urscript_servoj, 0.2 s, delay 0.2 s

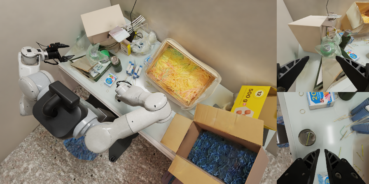R joints 12 -62 -56 -121 89 34 -17, 254 -98 85, 5 11 -99, 98 -17 3, 17. L joints 130 -76 -150 -122 -8 29 -71, 252 406 232, 75 -31 -58, -37 -93 0, 82. Camera 153 -295 1231, 16 12 -98, 60 -80 0
servoj([0.2045, -1.0771, -0.9735, -2.1128, 1.5481, 0.5951, -0.2900]) # right
rq_move(202) # right
servoj([2.2747, -1.3219, -2.6139, -2.1213, -0.1373, 0.4997, -1.2441]) # left
rq_move(0) # left

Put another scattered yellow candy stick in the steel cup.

servoj([0.1327, -0.7496, -1.1456, -1.8262, 1.0977, 0.0383, 0.0453]) # right
rq_move(201) # right
